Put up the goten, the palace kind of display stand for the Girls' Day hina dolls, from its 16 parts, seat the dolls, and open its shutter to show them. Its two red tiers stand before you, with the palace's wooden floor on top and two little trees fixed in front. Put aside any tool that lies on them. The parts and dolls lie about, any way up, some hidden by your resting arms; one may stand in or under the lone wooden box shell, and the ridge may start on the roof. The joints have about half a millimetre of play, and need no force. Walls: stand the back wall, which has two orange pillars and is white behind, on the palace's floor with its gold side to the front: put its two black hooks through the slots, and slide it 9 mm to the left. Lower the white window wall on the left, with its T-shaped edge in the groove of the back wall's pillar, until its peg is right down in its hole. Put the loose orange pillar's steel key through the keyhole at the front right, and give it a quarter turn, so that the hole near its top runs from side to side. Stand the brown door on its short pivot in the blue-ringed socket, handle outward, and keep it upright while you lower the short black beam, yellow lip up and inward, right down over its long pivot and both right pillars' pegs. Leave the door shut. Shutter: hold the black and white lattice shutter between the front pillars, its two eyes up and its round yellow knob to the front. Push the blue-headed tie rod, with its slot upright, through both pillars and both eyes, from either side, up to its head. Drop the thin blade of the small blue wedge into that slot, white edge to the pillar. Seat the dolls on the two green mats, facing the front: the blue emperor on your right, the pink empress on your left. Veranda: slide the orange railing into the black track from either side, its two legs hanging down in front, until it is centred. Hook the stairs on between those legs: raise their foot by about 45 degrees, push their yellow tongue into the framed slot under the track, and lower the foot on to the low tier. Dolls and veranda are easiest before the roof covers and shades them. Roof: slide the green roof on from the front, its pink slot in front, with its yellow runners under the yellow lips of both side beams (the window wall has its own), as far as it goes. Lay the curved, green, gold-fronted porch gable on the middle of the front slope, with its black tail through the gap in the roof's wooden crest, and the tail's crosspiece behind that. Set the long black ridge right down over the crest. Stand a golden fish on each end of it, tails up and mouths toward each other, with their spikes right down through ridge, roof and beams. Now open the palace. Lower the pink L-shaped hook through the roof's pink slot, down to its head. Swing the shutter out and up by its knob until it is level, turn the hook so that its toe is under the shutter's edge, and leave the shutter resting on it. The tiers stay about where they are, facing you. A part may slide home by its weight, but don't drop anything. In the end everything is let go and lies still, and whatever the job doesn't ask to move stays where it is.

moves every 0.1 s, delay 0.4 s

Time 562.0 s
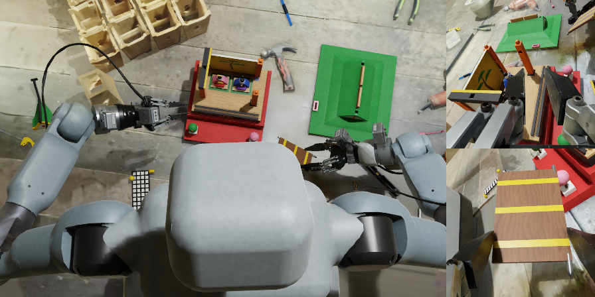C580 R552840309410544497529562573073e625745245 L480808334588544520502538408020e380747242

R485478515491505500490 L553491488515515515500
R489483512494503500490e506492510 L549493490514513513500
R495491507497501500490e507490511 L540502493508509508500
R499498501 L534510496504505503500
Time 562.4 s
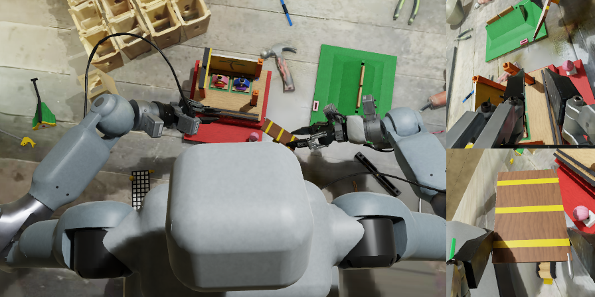C580 R541826319409541496532578554073e626745250 L501808330577562515471555421020e385754249

L522515500502502502500e520515507
L517512500501502502500
Re505493505 L508506500
Re505493505 L503502500
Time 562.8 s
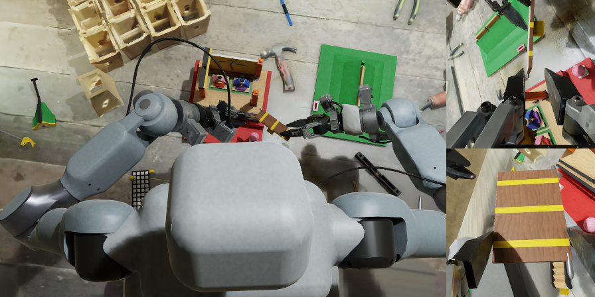C580 R538822322408540496533581548073e627743252 L517808327571569514454560434020e394762258

hold
hold
hold
hold
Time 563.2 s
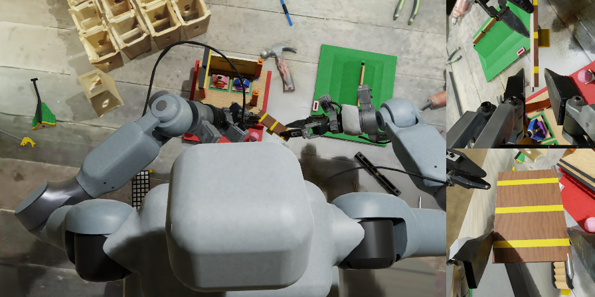C580 R538822322409540496534581548073e628742253 L521811327570570514452560436020e399766260

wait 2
L501502500
L503505499
L505506499
L506506498500499500500
L504504498
L504504498
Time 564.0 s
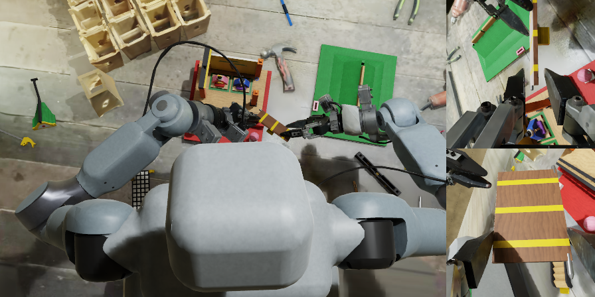C580 R538822322409540496534581548073e629741254 L522812328569571514452560436020e400766260

L505505501
L504504500
L504504500
L504504501
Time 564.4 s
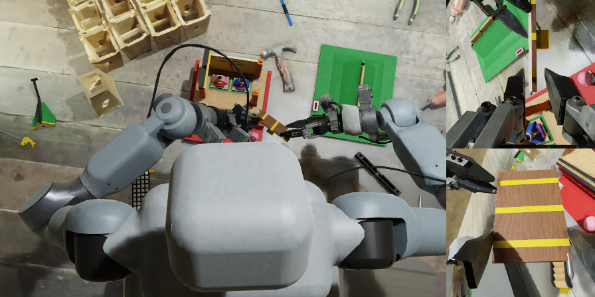C580 R538822322409540496534581548073e629741254 L523814327569571515453560435020e401767260

L504503501
L504503501
L505504501
L504504500
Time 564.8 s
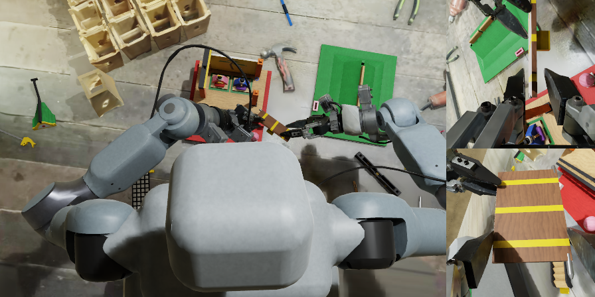C580 R538822322409540496534581548073e629741254 L525816327569571514453560435020e402768260

L501502501500500500480
L500500501500500500480
L501499500501500500489
hold
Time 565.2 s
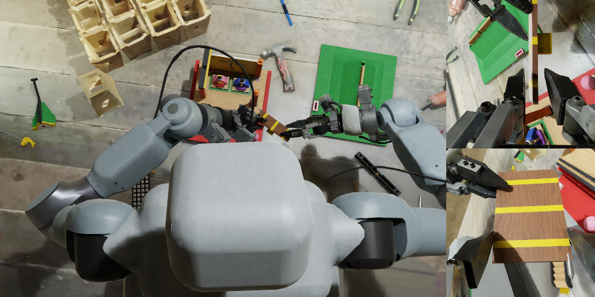C580 R538822322409540496534581548073e629741254 L527818327569571514453560435020e404769261

hold
hold
hold
hold
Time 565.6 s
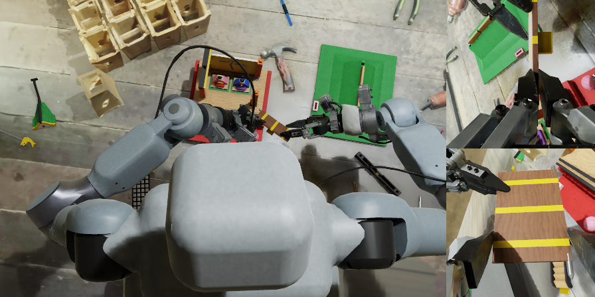C580 R538822322409540496534581548073e629741254 L527818328569571515452560435005e404769261

hold
hold
R500500500500500500514
R500500500500500500512
R500500500500500500510
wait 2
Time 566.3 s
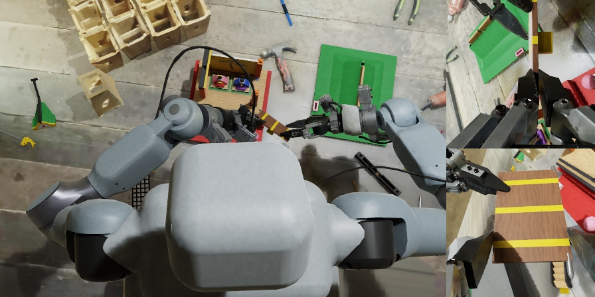C580 R538822322409540496534581548073e629741254 L527818328569571515453560435005e404769261

hold
hold
L494501493498497497496
L490501485496494494496
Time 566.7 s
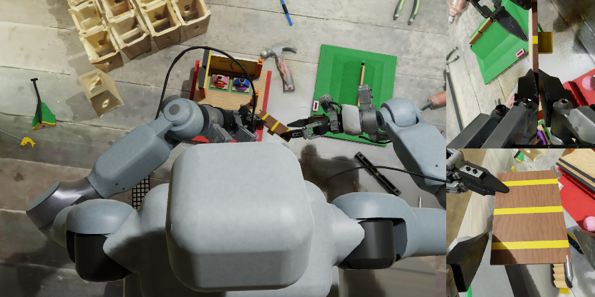C580 R538822322409540496534581548083e629741254 L527817327569571515453560436005e403768258

L484501476493490491496
L482499472492487488496
R509496500e508486505 L475501469490483485496
R518492501500501500500e512479506 L472500468489481483496
R527490501501501499460 L468503475488480483496
R529488499501501500460 L468503484488480482496
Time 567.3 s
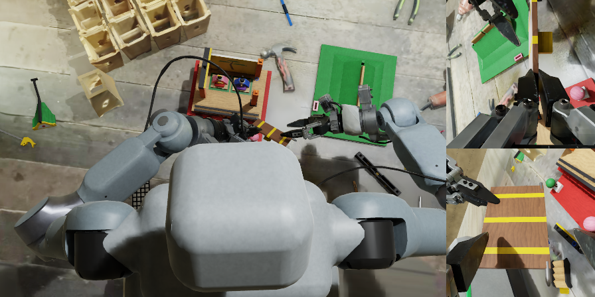C580 R539821322408540496533581548083e630739254 L521817318577560520474559423005e395762243

R512490497502505501460 L466505500487480482496
R493493496504509501466 L464507510487480483496
R473492489506511502478 L465506522489481484496
R465490488508512502489 L468506525489482485496
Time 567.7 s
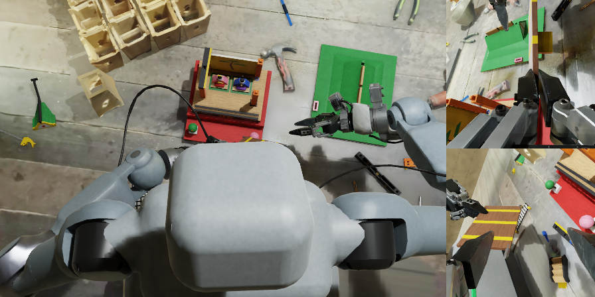C580 R547817323408540498534580549054e633733254 L511816311583544533508549413005e388753227

R456489485509514503500 L473504527492485488496
R450489484509516503500 L478504524493488490496
R448489483509516504500 L484503520495491493496
R448488485509515505500 L488502515497493495496
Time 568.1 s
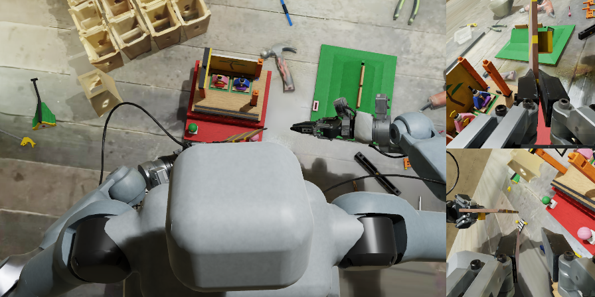C580 R540814323409538517541576550021e635728247 L498816317582530549542527413005e388749219

R453491489507513504500 L494500509499496497496
R457493493506512503500 L498501504
R464497502504508502500
R467501505502505502500
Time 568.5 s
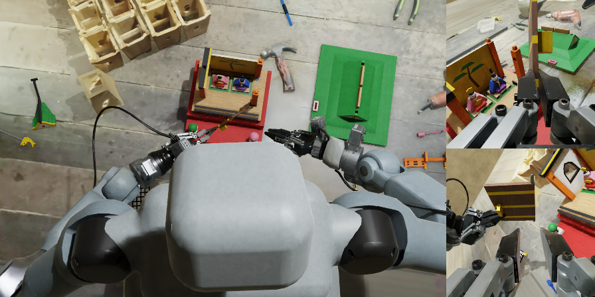C580 R522810319415530543551570551021e632730236 L492817325578525558556514418005e390750218

R477502509502503501500
R483503506
R492503504
R497501501
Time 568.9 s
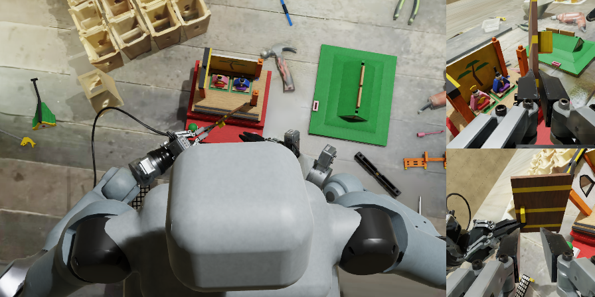C580 R505809319420524555555568549021e624741228 L491817326577524559557514419005e390751217

hold
hold
hold
hold
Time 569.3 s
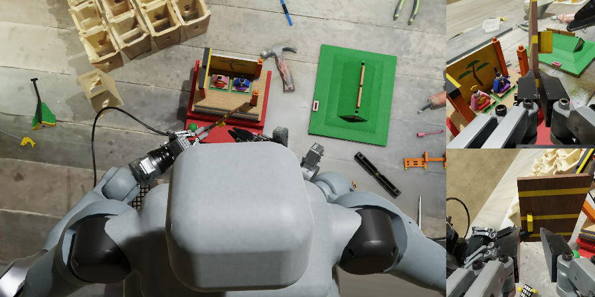C580 R502810321421524556555568549021e621746227 L491817326577524559557514419005e391751217

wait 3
R498501502500501500500
R496502503
R494502504
R494503505
R495502505
R495502504
R495502504
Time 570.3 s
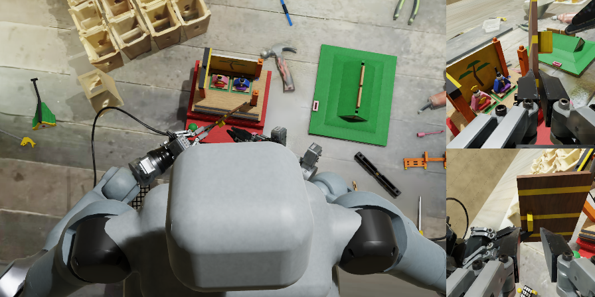C580 R501810322421524557555568548021e620747228 L491817326577524559557514419005e391751217

R496502503
R496502504
R495502504
R496501503
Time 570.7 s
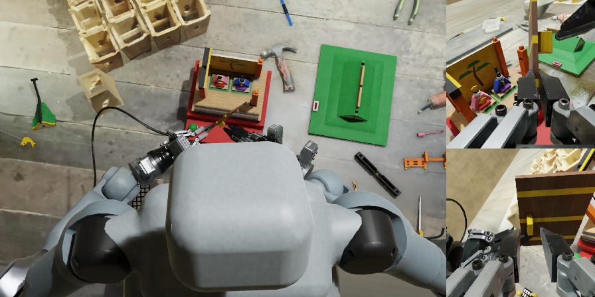C580 R498811323421524557555568548021e618749228 L491817326577524559557514419005e391751217

R496502503
R495502504
R496502504
R499501502501501500479
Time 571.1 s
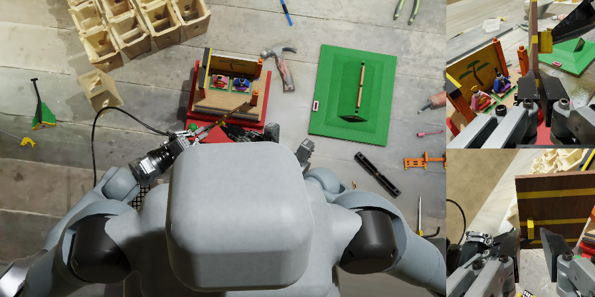C580 R497811324421524557555568548021e617751229 L491817326577524559557514419005e391751217

R500501501500501499479
R500501500500500500488
hold
R500501499500500500496
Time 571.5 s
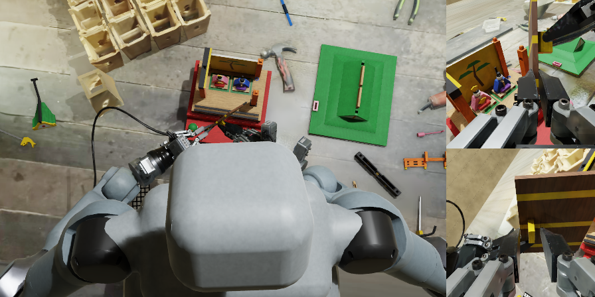C580 R495812326421524557555568548012e615753229 L491817326577524559557514419005e391751217

R500500499500500500495
hold
hold
hold
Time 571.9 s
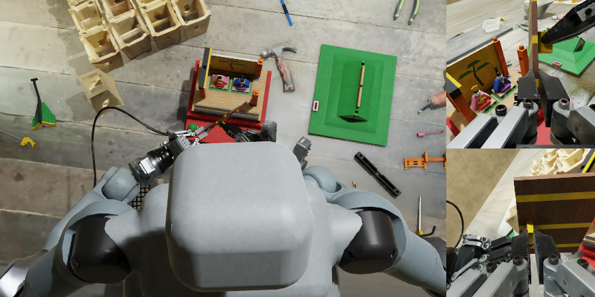C580 R495812326421524557556568548006e615753229 L491817326577524559557514419005e391751217

hold
L500500500500500500514
L500500500500500500511
L500500500500500500509
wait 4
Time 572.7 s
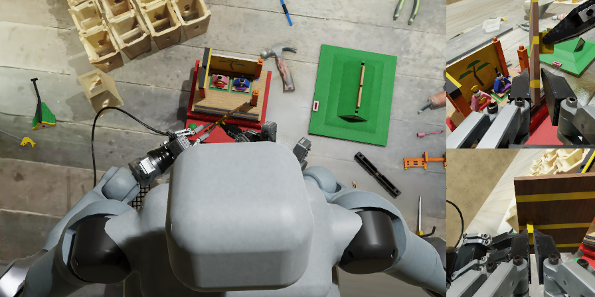C580 R495812325421524557556568548006e615753229 L491817326577524559557514419014e390751217

L492498494
L485497488
L478497482499501501523
L476495480499501501523
R506504497502497498495 L483510481497505505516
R511508494504493496495 L492527482495509508500
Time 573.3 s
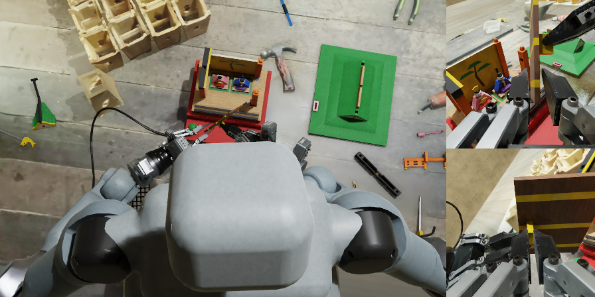C580 R495812325421524557556568548006e615753229 L488816324577524559557514419015e388748217

R520514494507489494495 L500541486493512511500
R524516494510487494495 L505550487492513513500
R531523496512484491495 L510555490491514514500
R534526498513482490495 L512559490490515514500
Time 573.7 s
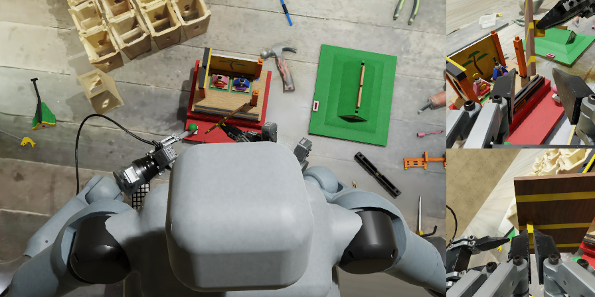C580 R497813323419524554554565553006e617751231 L482819317579530553551514415036e384743218

R538527509514480489495 L513558492491516514500
R538528516515479489495 L512559492491516515500
R539528531516480489495 L513553493492513512500
R538528538515480489495 L513547494493510510500
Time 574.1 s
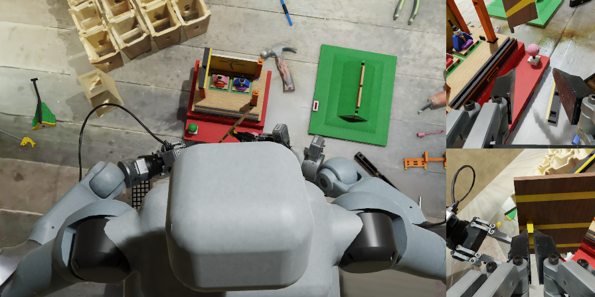C580 R509822320410526534543547578006e622748240 L486844311580554528526510404036e387751228

R534524546513483490495 L513540494495507507500
R530521548512485492495 L515531497497504504500
R526520548511486493495 L511524496498503503500
R525519549510487492495 L508518496498502503500
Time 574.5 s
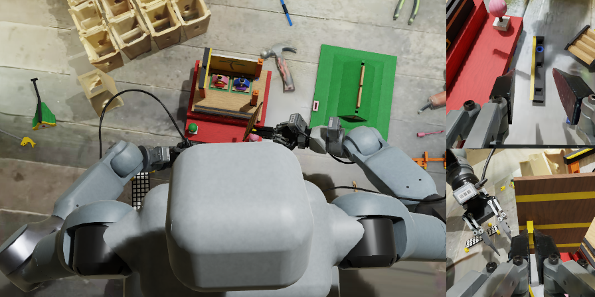C580 R523832329407535511520523595006e621751256 L492864309573568508508503400036e395762239

R520516545509490493495 L503510497
R514512539507492495495 L501504498
R497512526504494497495 L499503498
R483510522503497498495 L499503498
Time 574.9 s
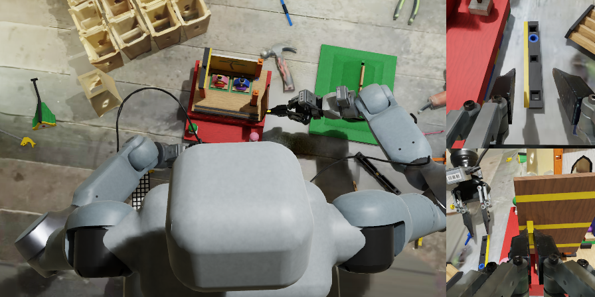C580 R533840346410544498501507600006e613756274 L497872308571571504505501400036e400767243

R480508513 L499502497
R484505511501499500495 L499502497
R493503507 L500502497
R496500504 L500502497
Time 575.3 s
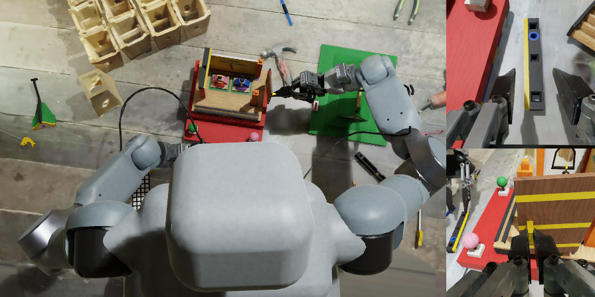C580 R532844355413548493493501600006e606758285 L497872309570571504505501400036e401768244

R500500501 L500502497
L500501497
L499501497
L499501498
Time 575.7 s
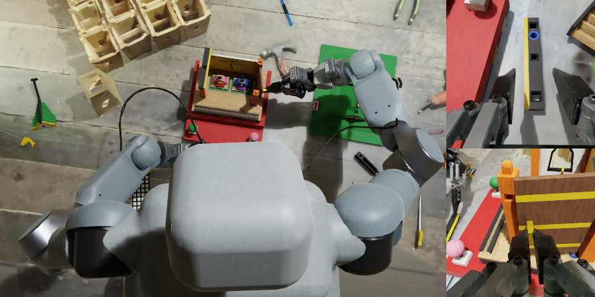C580 R528845358413548493492501600006e602759289 L497872309570571504505501400036e401768244

L500501498
L500501498
L500501498
L499501498
L500501498
L500501498
L499501498
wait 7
L502502500500500502500
L505503501501500503500
L510501502501500503500
L508500502
L507500504501500502500
L507502504501500503500
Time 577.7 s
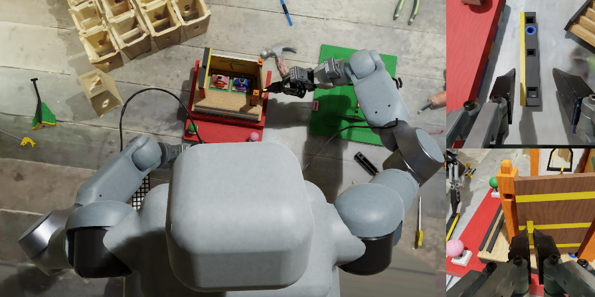C580 R528845358413548493492500600006e602759289 L497874308568573504505501400036e401768244

L511500503501500503500
L508499503
L507500503
L505503503
